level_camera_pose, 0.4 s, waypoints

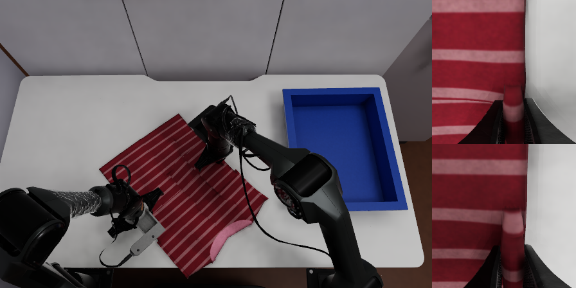R 9 908 328, 1 100 -5, 72 3 70, 12. L -202 935 164, -1 100 -1, -72 -1 -69, 12. Camera 951, 0 93 38, 100 0 0
R502727332501600495572503570012 L449734291499600499428499431012

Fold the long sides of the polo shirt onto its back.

R501723333499600497572503570000 L449735291499600498428497431000
